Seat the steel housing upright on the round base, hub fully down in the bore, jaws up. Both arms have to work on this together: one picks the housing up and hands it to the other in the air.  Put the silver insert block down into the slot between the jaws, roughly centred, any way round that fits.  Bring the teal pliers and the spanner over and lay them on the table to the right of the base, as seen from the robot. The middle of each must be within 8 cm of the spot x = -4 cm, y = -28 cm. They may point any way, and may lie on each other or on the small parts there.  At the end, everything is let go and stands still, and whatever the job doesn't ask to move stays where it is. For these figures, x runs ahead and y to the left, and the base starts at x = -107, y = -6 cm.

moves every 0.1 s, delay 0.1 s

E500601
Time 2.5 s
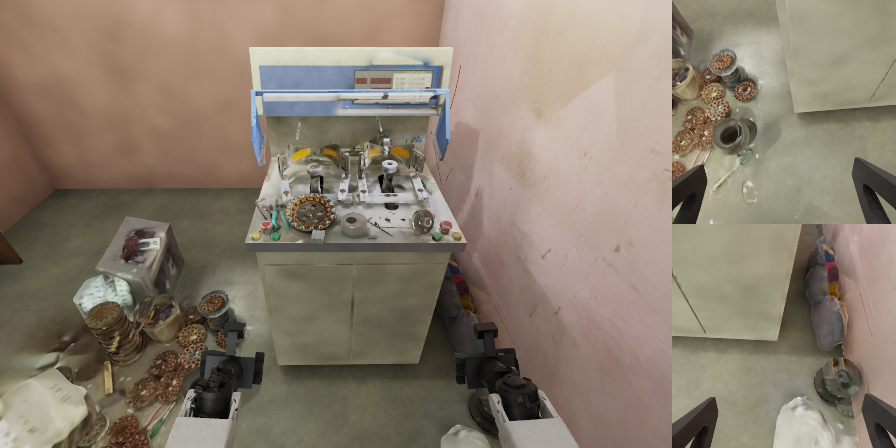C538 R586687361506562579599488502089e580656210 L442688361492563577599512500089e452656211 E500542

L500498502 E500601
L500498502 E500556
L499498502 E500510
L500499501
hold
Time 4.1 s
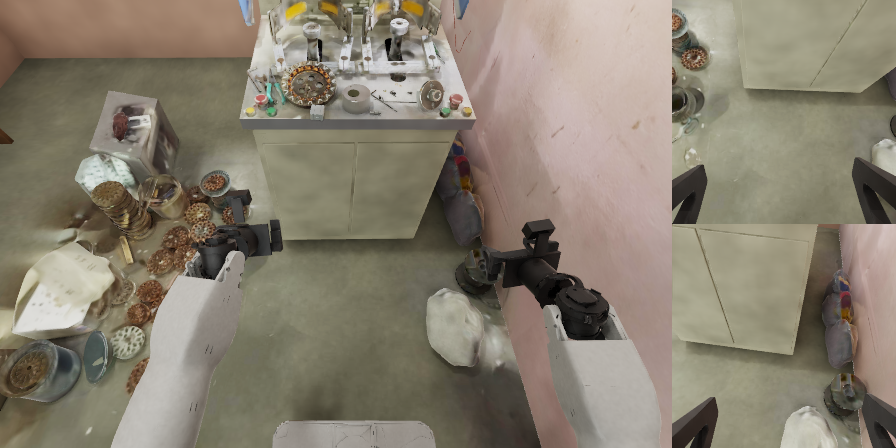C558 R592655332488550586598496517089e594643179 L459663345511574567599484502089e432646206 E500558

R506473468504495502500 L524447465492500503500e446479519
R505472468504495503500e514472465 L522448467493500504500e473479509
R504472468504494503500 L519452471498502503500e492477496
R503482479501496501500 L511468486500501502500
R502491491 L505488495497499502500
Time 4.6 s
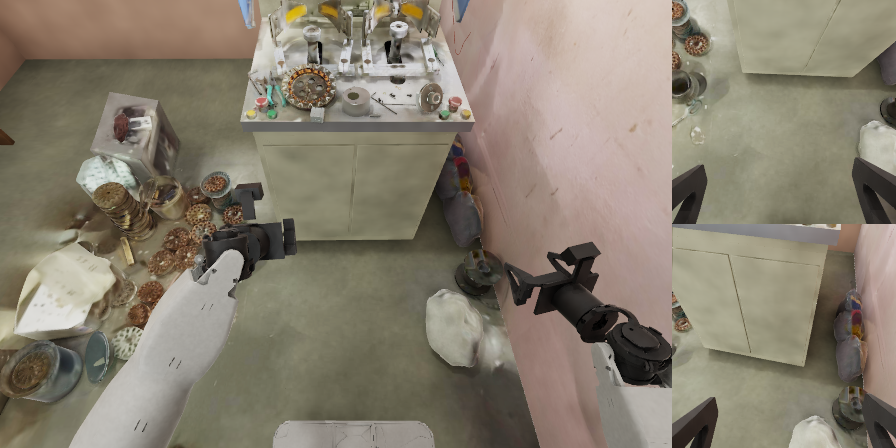C559 R595647318480544588597498523089e597636164 L468647335509577563599488501089e418642210 E500558

R500482488502498501500 L506486490498499501500
R502483488 L506483492497499502500
R506479480502497501500e498454479 L509477487499500501500e511470487
R500487485500497502500e496454486 L505483492495498503500e512465490
R503482482501498502500e495450483 L509477487498499502500e515464486
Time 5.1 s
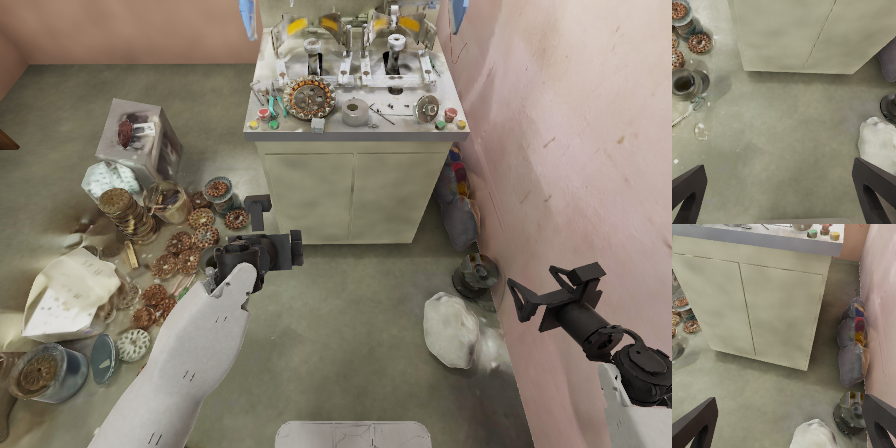C558 R596650313474540588596499529089e599631158 L470651331506579561599490503089e423642206 E500558

R503485488e493454490 L507482491497499502500e515463490
R501490494e491459496 L505488495494498502500e513463494
R503486488501498501500e492456492 L507481491497499502500e514463490
R501487490e491457494 L505481493495498503500e514462491
R502490494e491460498 L507482492495498502500e513462492
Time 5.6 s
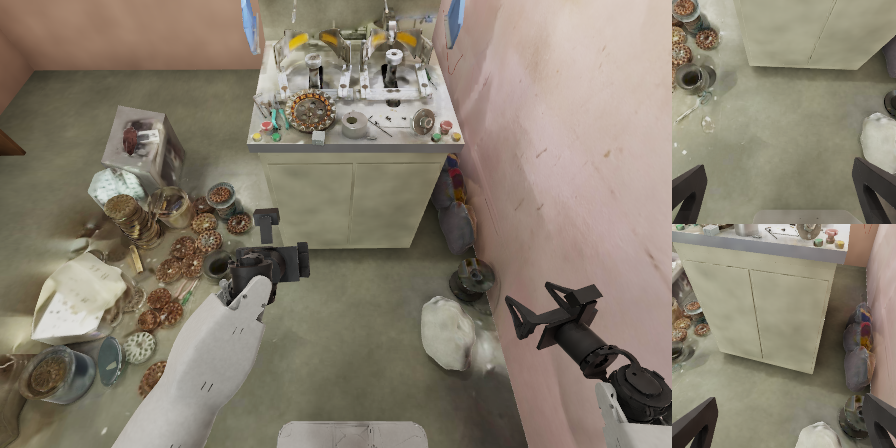C558 R601658310471537588595500531089e601631156 L477659329503580559600493504089e431645204 E500558

R502496498e490463503 L505486494495498502500e513462494
R499495500e490466505 L504487494495499502500e512463494
R499493501e492475504 L505489494496499502500e508472495
R500493501e493476504 L503488496497499502500e509473496
R500494500 L504489495
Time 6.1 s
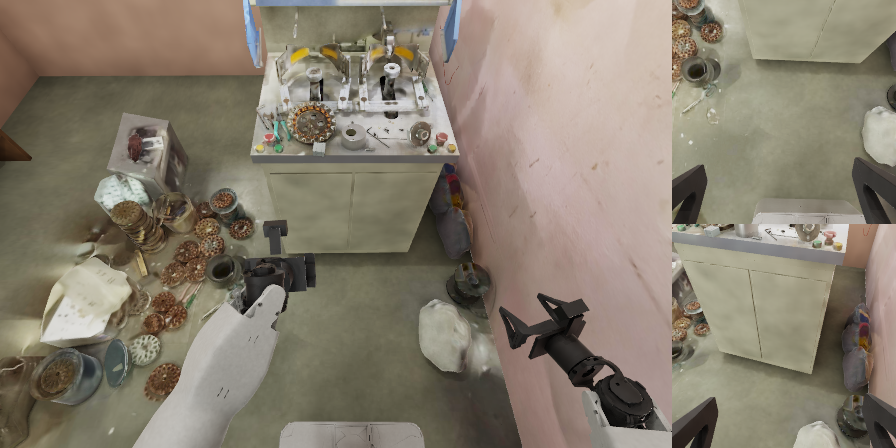C558 R598670307472538588595500531089e596631153 L475666325500583556600496507089e432646198 E500558

R499494500 L504489495
R499496500 L502493496
R499498500e496493502 L501497497e503492498
R499498500e496494502 L501498499e503492499
R499498500 L500497500
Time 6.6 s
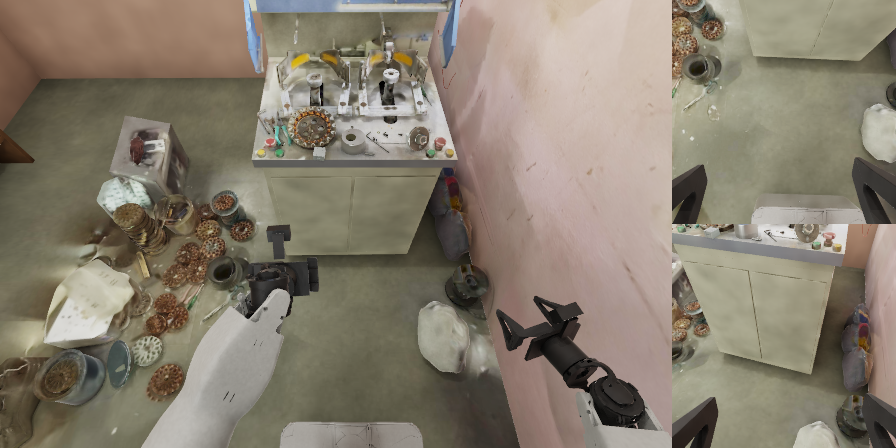C558 R598676308473538588596500530089e594634155 L476670326500584555600496506089e432648200 E500558

R499497501 L501498499
R499498501
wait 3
B505501499
B510501499
B515502500
B518502500
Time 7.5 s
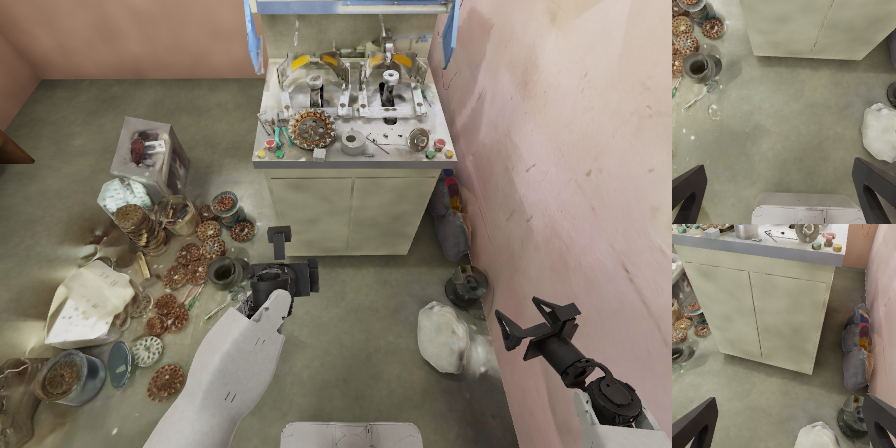C558 R598677309472538588595500530089e593634157 L476671326500584555600496506089e433648201 E500558

B520503500
B520503500
B520504500
B520504500
B520504500
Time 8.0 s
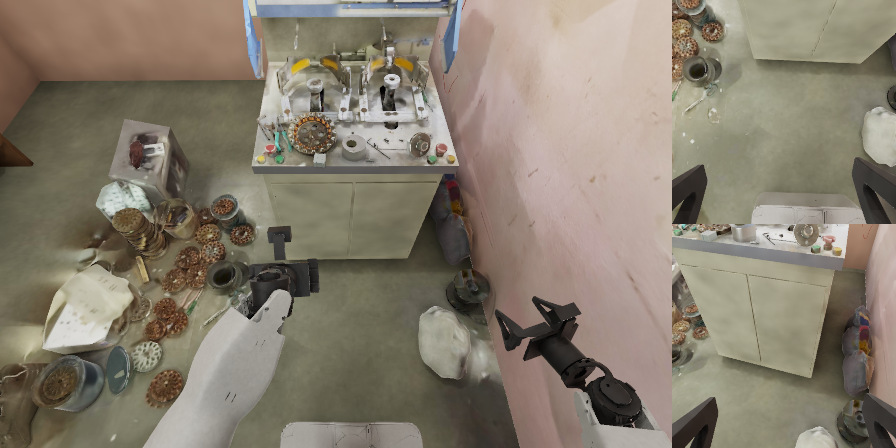C558 R598675309472538588595500530089e593633156 L476669326500584555600496506089e433647199 E500558

B520504501
B520504500
B520504500
B520503500
B520503500
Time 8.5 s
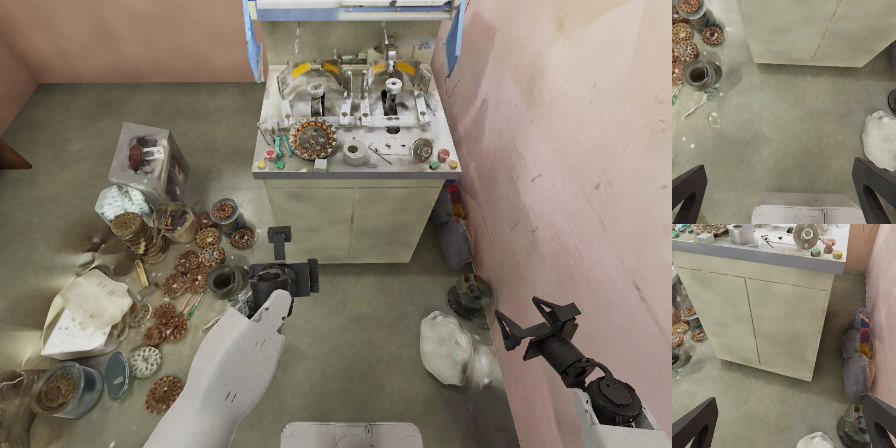C558 R597675310471538588595500531089e593633157 L474669326500584555600496507089e432647199 E500558

B520503500
B520504500
B520504501
B520504501
B520504500
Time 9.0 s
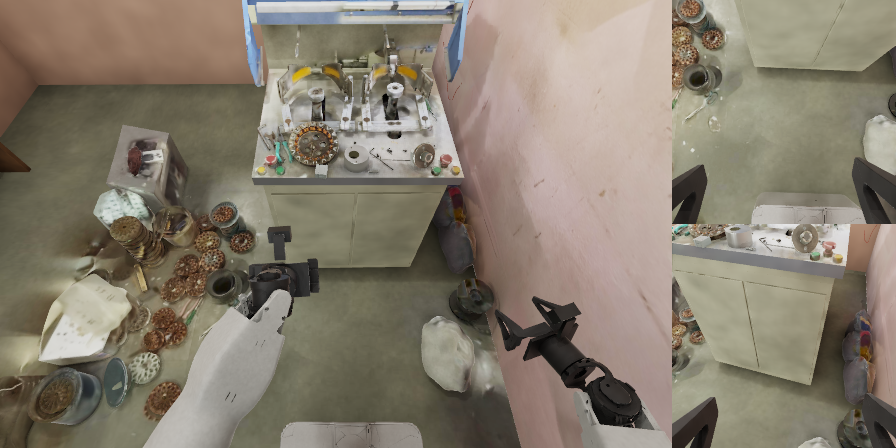C558 R597676313473538588596500530089e591633160 L475670330500584555600496505089e431647204 E500558

B520504500
B520504500
B520503500
B520503500
B520503500
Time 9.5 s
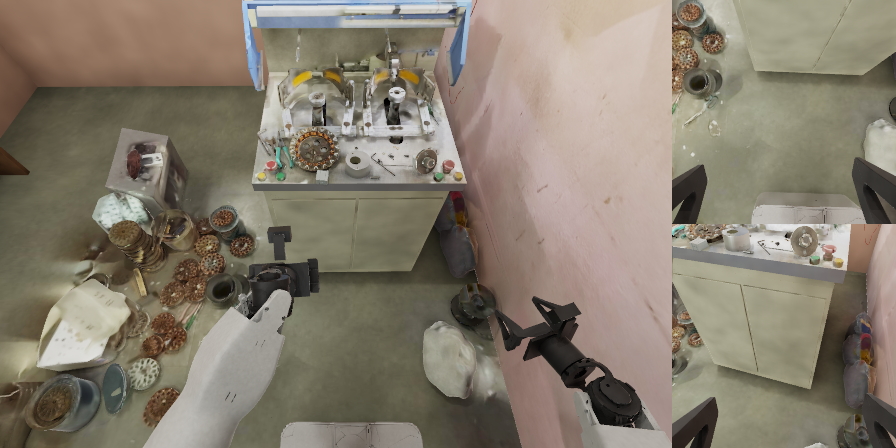C558 R601678311472538588595500531089e598636158 L479673327500584555600496506089e437650201 E500558

B520504501
B520504501
B520504500
B520504500
B520504500
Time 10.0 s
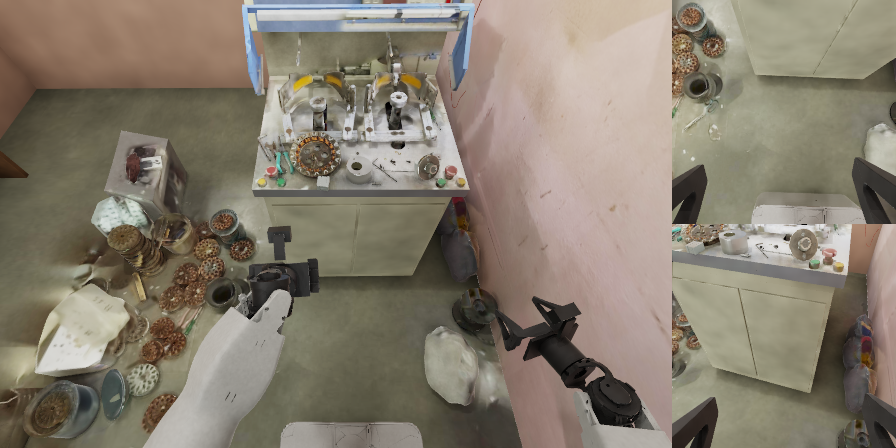C558 R598677310472538588595500530089e594635157 L476672326500584555600496506089e434649200 E500558

B520503501
B520503501
B520503500
B520504500
B520504500
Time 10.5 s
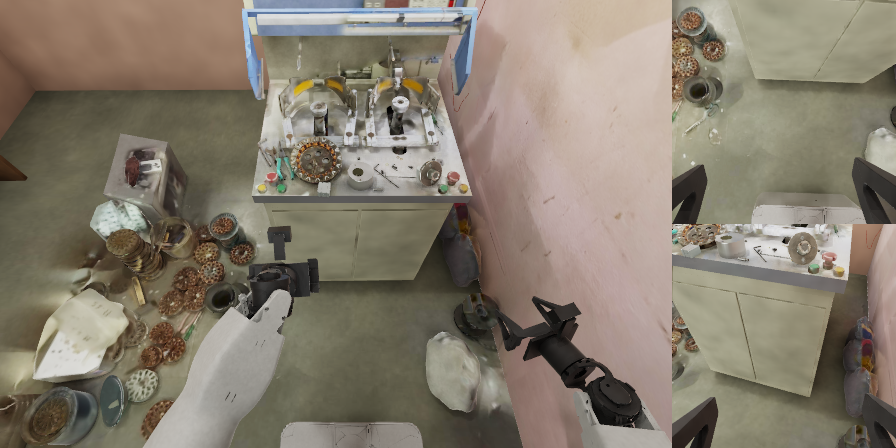C558 R594674309473538589596500529089e588632156 L472669327500584555600496505089e428646201 E500558

B520504500
B520504501
B520504501
B520504500
B520503500
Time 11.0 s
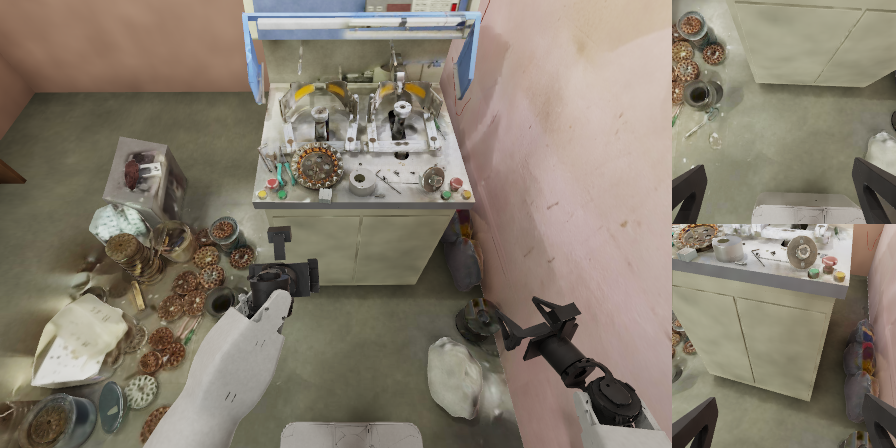C559 R593675306472538588595500530089e588633153 L471670323500584555600496506089e428647197 E500558

B520503500
B520503500
B520504501
B520504500
B520504500
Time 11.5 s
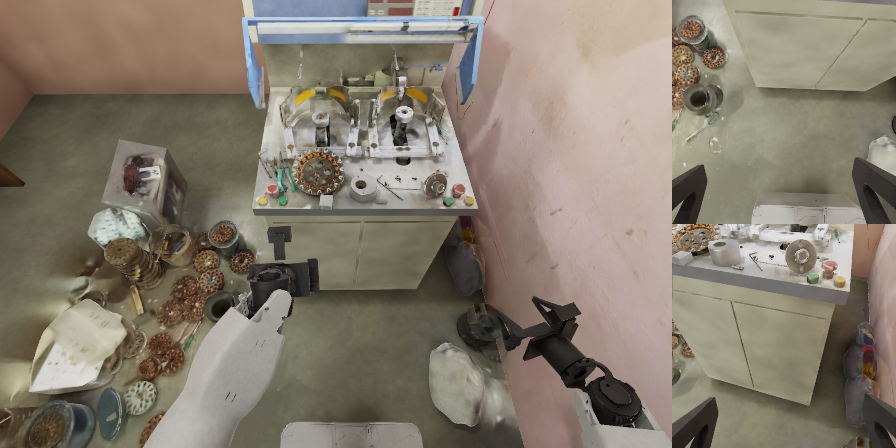C558 R597673311472538588595500530089e593630158 L475667327500584555600496506089e433644201 E500558

B520504501
B520504501
B520503500
B520503500
B520503500
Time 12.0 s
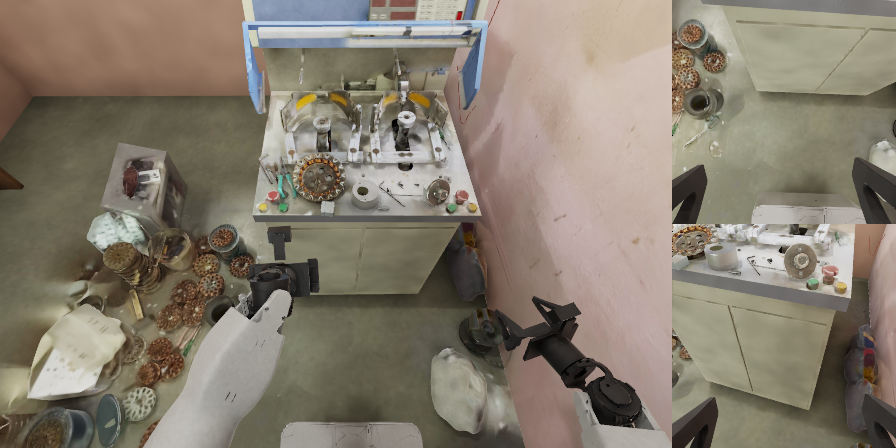C558 R598678309472538588595500531089e594636156 L476672325500584555600496506089e433650199 E500558

B520504500
B520504501
B520504501
B520504500
B520504500
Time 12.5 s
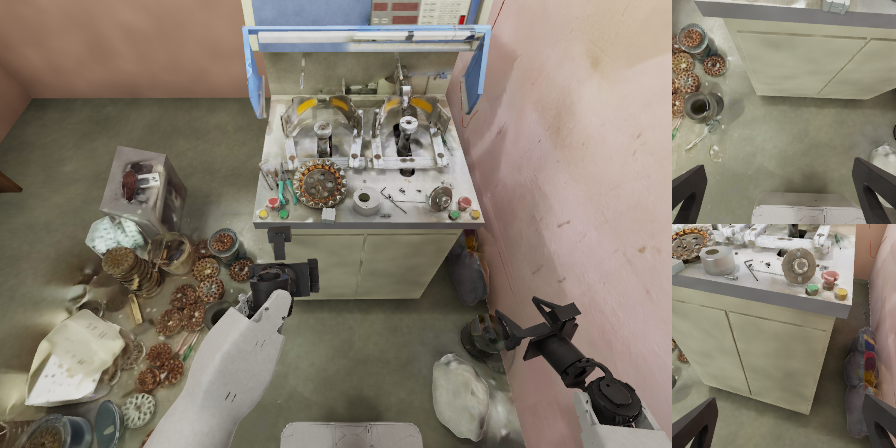C558 R597677307473538588596500530089e592635154 L475671325500584555600496505089e431649199 E500558

B520504500
B520504500
B520503500
B520503501
B520503501
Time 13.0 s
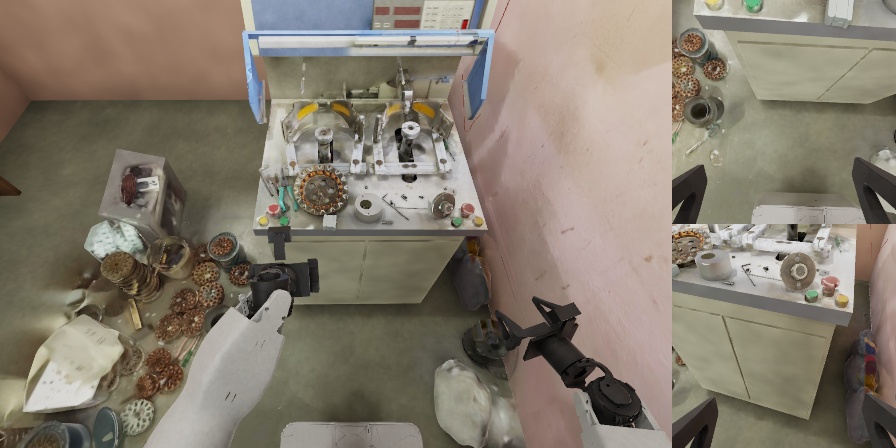C558 R600674311471538588595500531089e596632158 L477668326499584555600496507089e436646199 E500558

B520504500
B520504500
B520504500
B520504501
B520504501
